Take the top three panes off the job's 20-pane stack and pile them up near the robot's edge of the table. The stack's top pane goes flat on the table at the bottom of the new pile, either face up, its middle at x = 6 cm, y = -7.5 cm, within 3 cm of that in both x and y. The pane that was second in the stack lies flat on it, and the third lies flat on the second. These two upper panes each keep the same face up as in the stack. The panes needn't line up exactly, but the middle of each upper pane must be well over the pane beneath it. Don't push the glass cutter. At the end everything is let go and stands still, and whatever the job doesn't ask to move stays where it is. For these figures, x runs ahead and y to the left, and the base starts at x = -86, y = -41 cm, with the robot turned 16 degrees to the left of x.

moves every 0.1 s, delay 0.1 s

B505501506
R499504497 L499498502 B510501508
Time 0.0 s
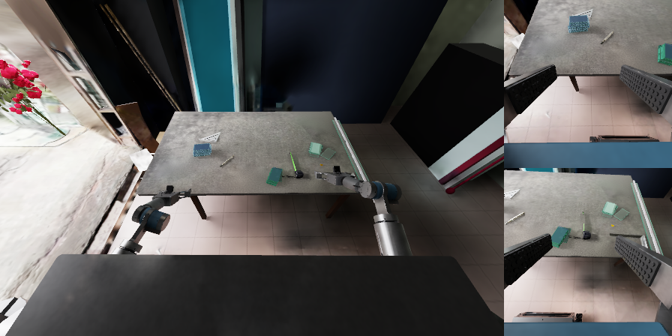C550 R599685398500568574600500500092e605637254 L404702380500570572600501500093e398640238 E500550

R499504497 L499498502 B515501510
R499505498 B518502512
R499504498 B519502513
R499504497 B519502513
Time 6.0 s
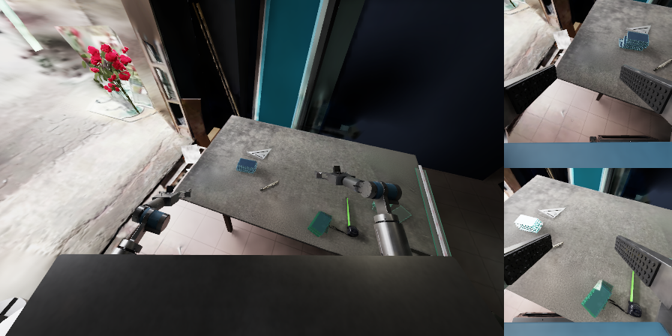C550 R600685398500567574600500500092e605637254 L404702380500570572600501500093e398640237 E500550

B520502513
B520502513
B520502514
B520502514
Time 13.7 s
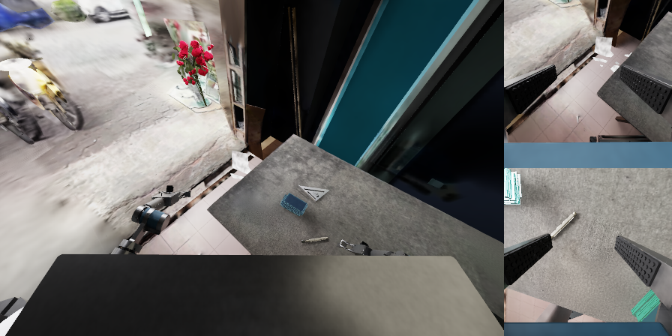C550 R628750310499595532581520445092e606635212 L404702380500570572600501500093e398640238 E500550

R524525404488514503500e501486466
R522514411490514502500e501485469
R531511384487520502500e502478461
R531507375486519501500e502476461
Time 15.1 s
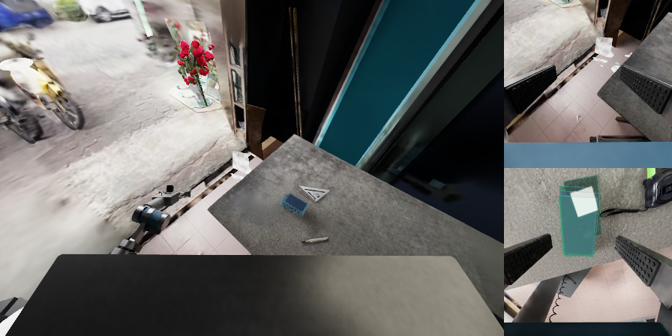C550 R648763229499600500547500412092e607623187 L404702380500570572600501500093e398640238 E500550

R504538511e507518531
R500534511e507515530
R499522509e505509520
R500508505e502503508
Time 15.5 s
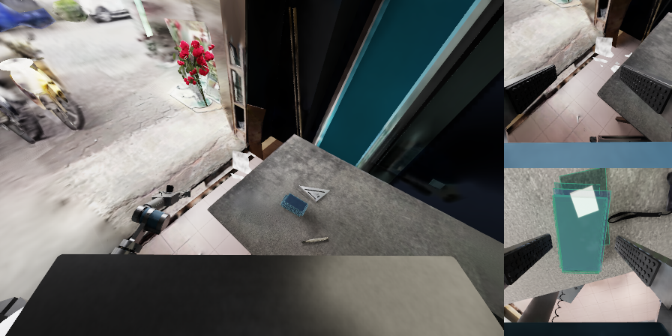C550 R649778233499600500546500411092e609629198 L404702380500570572600501500093e398640238 E500550

hold
hold
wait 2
R500501500
R499503499500501499500
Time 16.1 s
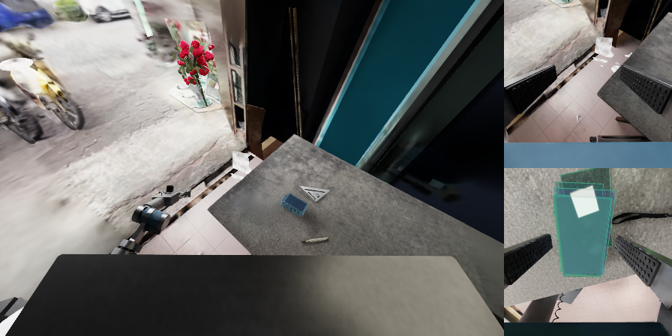C550 R649779234499600500546500411092e610630200 L404702380500570572600501500093e398640238 E500550

R499503499
R498504500
R499504500
R499504500
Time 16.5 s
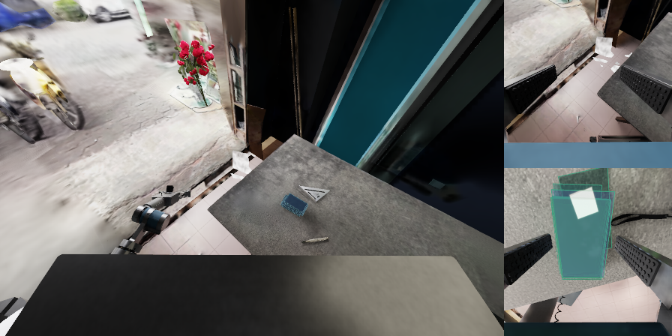C550 R650781234501600500545500411092e610630201 L404702380500570572600501500093e398640238 E500550

R499504499
R499503499
hold
hold
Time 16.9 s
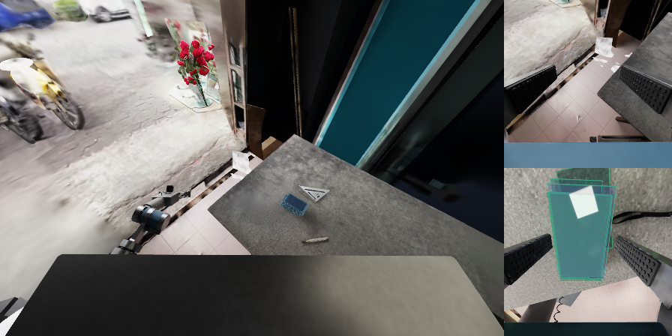C550 R649782233501600500546500411092e610631202 L404702380500570572600501500093e398640238 E500550

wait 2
R498498501
R497495501
R498498500
R499502501
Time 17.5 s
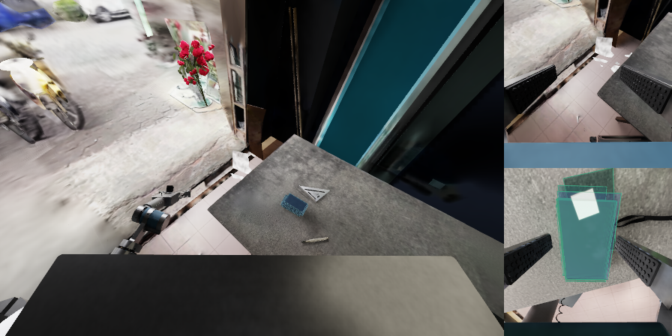C550 R649781236501600501545501411092e610631202 L404702380500570572600501500093e398640238 E500550

R500504500
R501503500
hold
hold
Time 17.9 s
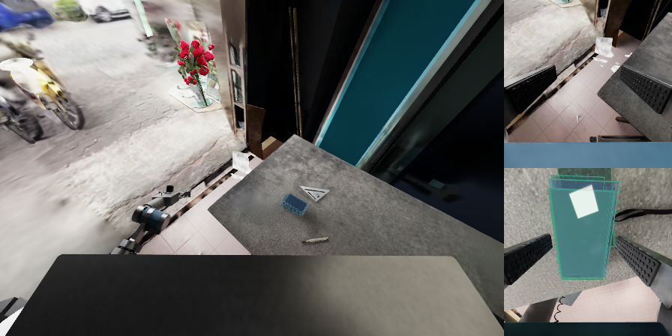C550 R648782233500600500545500411092e609631202 L404702380500570572600501500093e398640238 E500550

hold
hold
R500500500499500500488
R500500500499500500488
R500500500500500500491
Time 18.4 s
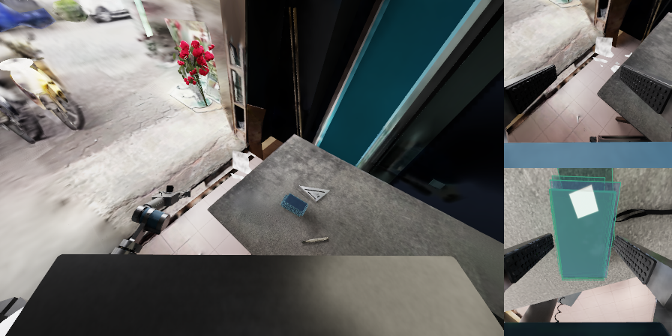C550 R648782234501600500545500411086e609631202 L404702380500570572600501500093e398640238 E500550

hold
hold
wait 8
R500493500
R500487501
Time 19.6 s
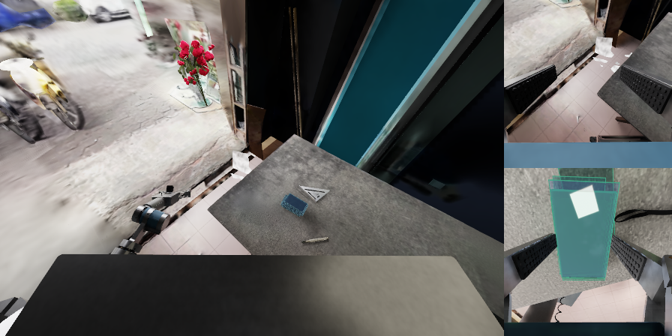C550 R648782234501600500545500411082e609631202 L404702380500570572600501500093e398640238 E500550

R499487499
R499487498
R499486499
R500492499
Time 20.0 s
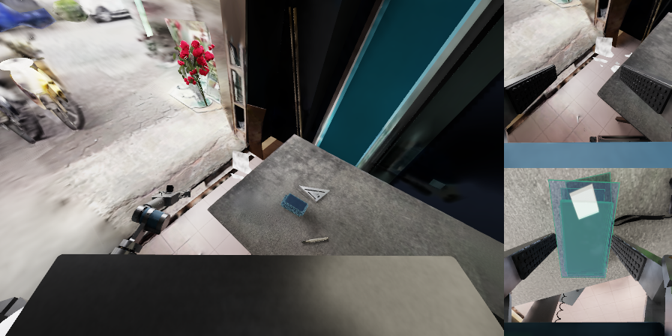C550 R649776235501600501545500411082e608629198 L404702380500570572600501500093e398640238 E500550

R500498499
hold
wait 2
R494502507e498502504
R477506526500500502500e492509515
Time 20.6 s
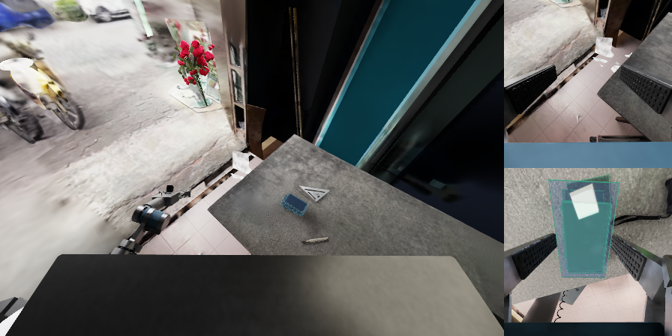C550 R649775235501600500545500411082e607629198 L404702380500570572600501500093e398640238 E500550

R459510549499500503500e485516529
R448509569e479519541
R446504581500499501500e476518548
R451496587e476515551
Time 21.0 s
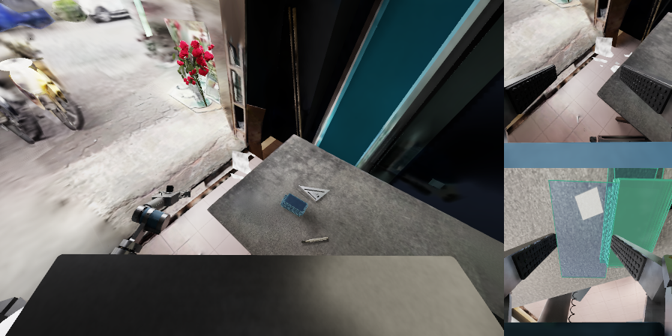C550 R628779261498600498544499410082e600635212 L404702380500570572600501500093e398640238 E500550

R460490579501499498500e478510547
R472488564501498496500e482506537
R484491542e490503524
R494496518e496501510
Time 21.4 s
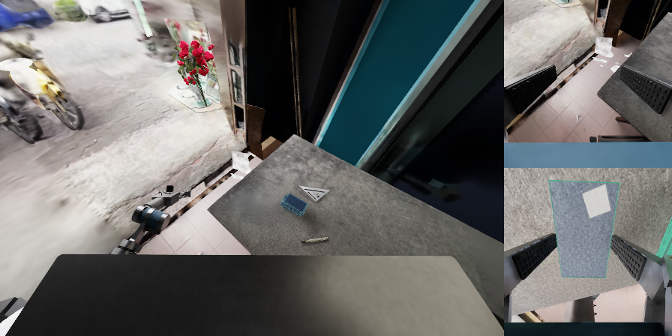C550 R615775288500600500545500411082e593639227 L404702380500570572600501500093e398640238 E500550

R500499503
hold
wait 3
R500502500e500500501
R501510501e503500507
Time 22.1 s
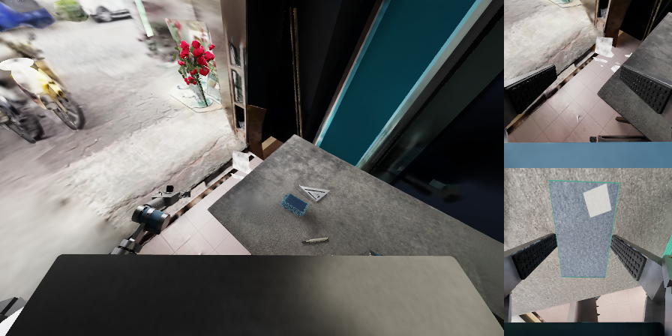C550 R614774290501600500546500411082e592639230 L404702380500570572600501500093e398640238 E500550

R503519502e507501514
R503525501e510501519
R503525504e511500522
R499525499e511499522
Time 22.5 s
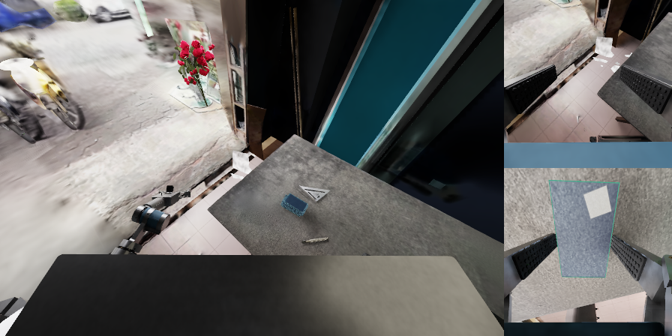C550 R614783288500600499545499411082e595639235 L404702380500570572600501500093e398640238 E500550

R499520501e510499521
R499514501e508498517
R499509501e505499511
R500503501e502499504
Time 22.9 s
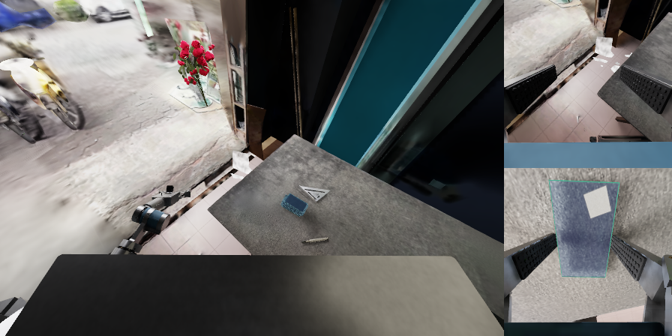C550 R614791288500600499545499411082e599639243 L404702380500570572600501500093e398640238 E500550

hold
hold
hold
hold
R500499501500500500511
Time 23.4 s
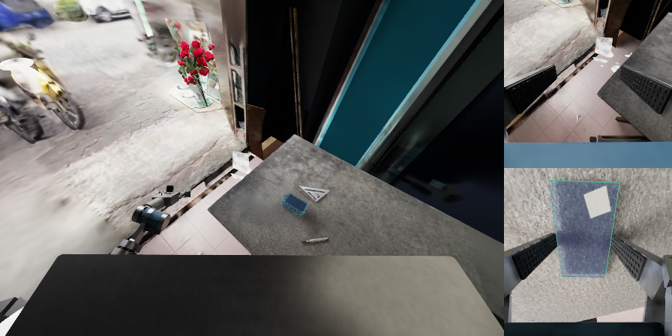C550 R614792288500600499545499411082e599639244 L404702380500570572600501500093e398640238 E500550

R500499501500500500511
R500500500500500500509
hold
hold
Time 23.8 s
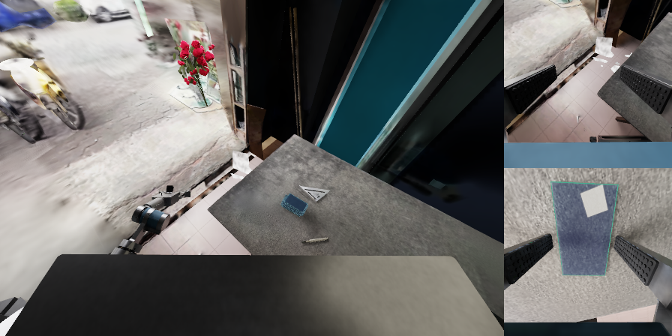C550 R614792288500600499545499411091e599639244 L404702380500570572600501500093e398640238 E500550

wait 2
R500494500
R500488500
R499486499
R498486498
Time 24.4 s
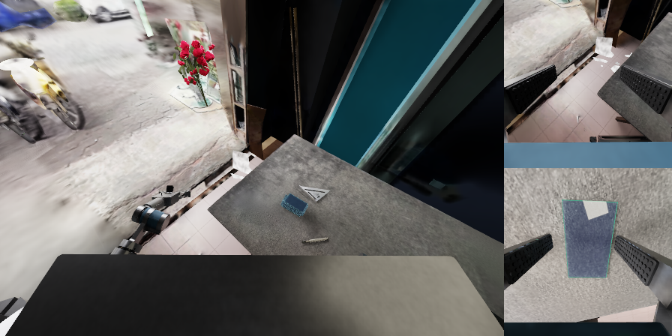C550 R616788291502600500546500411091e598639241 L404702380500570572600501500093e398640238 E500550

R499487498
R500493498
R499498499
hold
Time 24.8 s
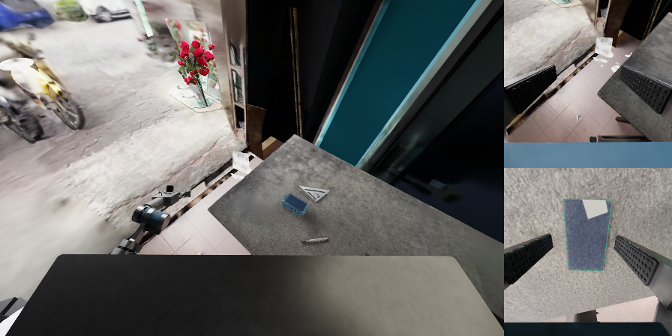C550 R616784290501600500546500411091e596639237 L404702380500570572600501500093e398640238 E500550

hold
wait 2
R504500490e501500493
R516501467499502501500e506499476
R530499440498503502500e512496458
